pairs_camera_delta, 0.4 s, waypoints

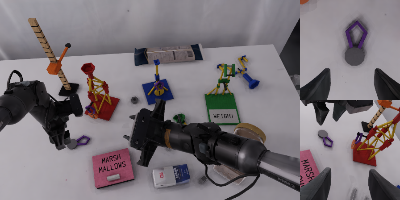R -47 71 599, -72 -5 70, 27 -94 21, 45. L -260 102 715, 7 54 84, 40 76 -52, 49. Camera 707, -4 -57 -82

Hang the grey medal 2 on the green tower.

R: position x=+85 y=+28 z=-87 rotation rx=+25.0 ry=-15.0 rz=-15.8 grip=-1 | L: position x=+2 y=+14 z=+16 rotation rx=-2.2 ry=+0.2 rz=+3.7 grip=+1
